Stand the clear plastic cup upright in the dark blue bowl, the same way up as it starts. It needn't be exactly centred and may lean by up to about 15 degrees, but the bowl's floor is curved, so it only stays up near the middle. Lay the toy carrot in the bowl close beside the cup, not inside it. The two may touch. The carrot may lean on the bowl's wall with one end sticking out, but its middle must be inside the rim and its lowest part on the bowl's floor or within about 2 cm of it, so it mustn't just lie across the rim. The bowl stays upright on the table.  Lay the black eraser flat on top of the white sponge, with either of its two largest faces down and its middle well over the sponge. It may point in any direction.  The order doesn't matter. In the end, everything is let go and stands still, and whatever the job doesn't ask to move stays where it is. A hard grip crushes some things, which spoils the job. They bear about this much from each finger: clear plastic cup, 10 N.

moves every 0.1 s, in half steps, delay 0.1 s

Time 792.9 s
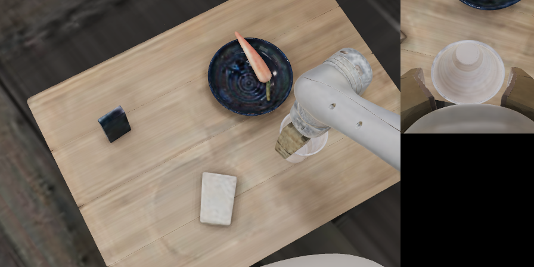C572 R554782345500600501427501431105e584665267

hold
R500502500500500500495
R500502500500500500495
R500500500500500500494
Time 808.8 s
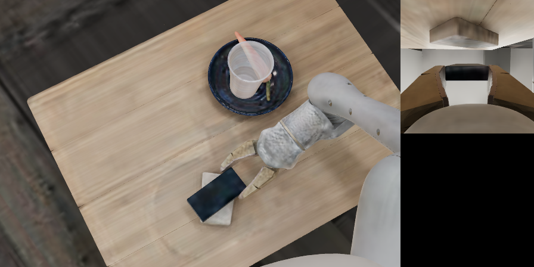C572 R515796320424534444440498580055e584698299

R498538499e499526515
R497508501
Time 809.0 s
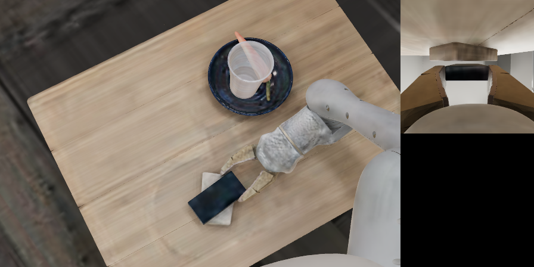C572 R515800319424534444440499580055e584700300

hold
hold
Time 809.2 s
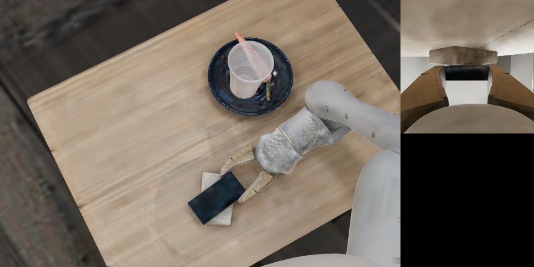C572 R515801319424534444440499580055e584701301

hold
R499500502500500500540
R499500502500500500540
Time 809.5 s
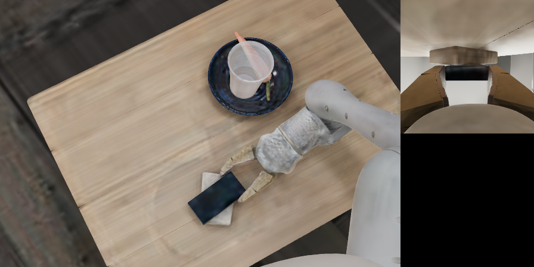C572 R515801319424534444440499580060e584701301

R500500500500500500540
R500500500500500500524
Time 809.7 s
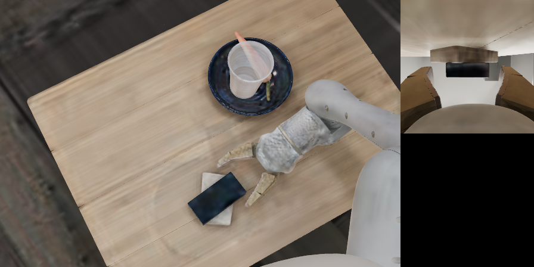C572 R515800319424534444440499580098e583701301

R500500500500500500511
hold
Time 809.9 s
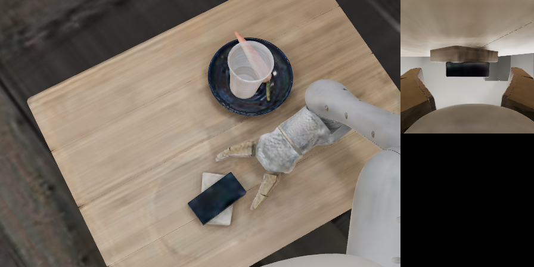C572 R515800319424534444440499580108e583701301

hold
hold
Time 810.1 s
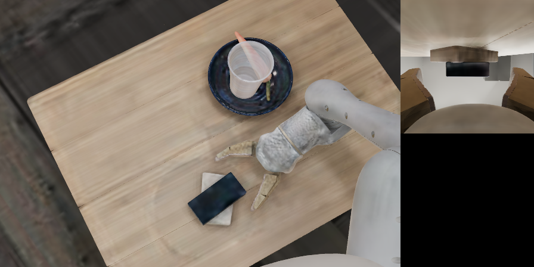C572 R515800319424534444440499580108e583701301

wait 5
R520466516e504482489
R556402543e507454471
R567386549e510446463
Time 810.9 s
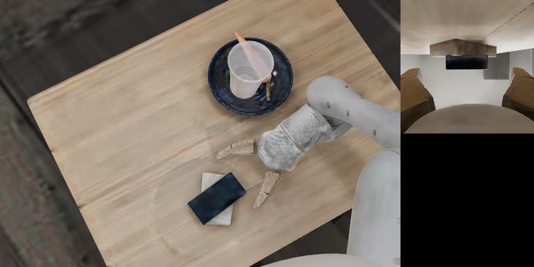C572 R518795321425533443439500579108e584699300

R538438530e507468477
R510486508
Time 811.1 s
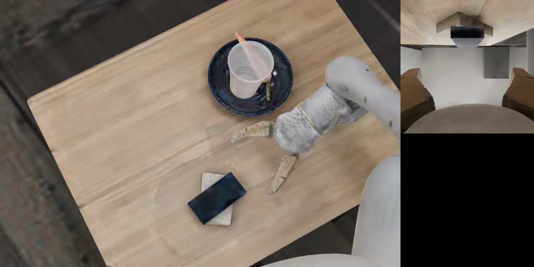C572 R525784326425534444440499580108e585694297

hold
hold
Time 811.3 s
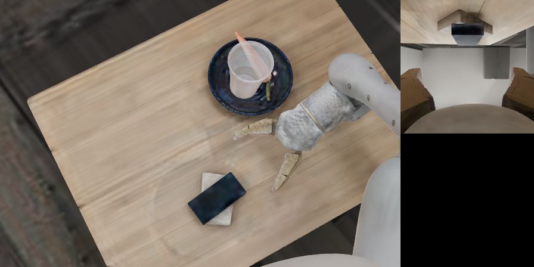C572 R525784326425534444440499580108e585694296

hold
hold
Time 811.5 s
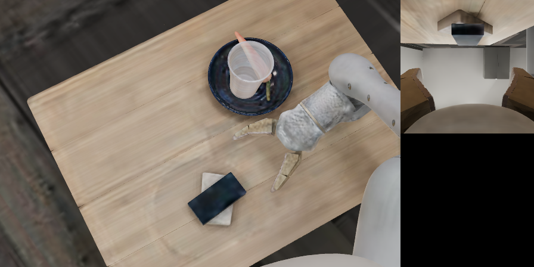C572 R525784326425534444440499580108e585694296

hold
hold
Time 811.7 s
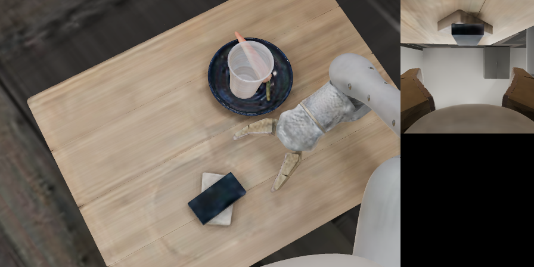C572 R525784326424534444440499580108e585694296

hold
hold
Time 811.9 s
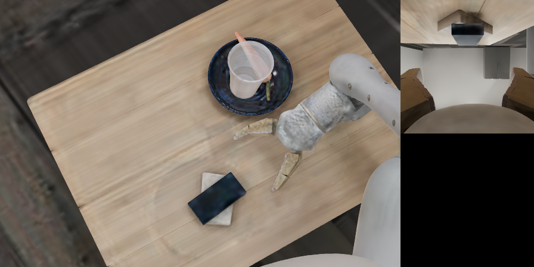C572 R525784326424534444440499580108e585694296

hold
hold
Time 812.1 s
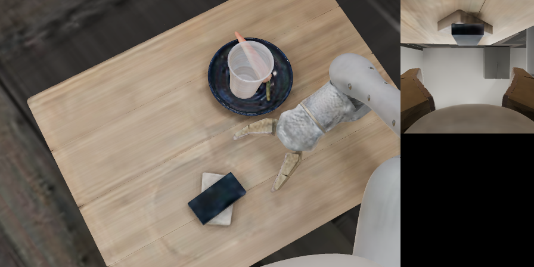C572 R525784326424534444440499580108e585694296

hold
hold
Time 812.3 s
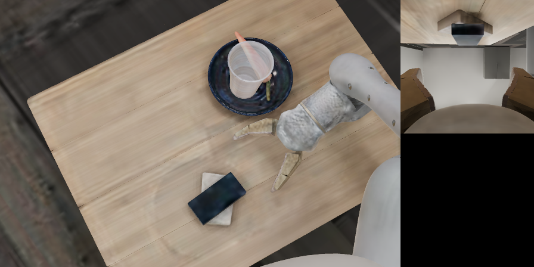C572 R525784326424534444440499580108e585694296

done
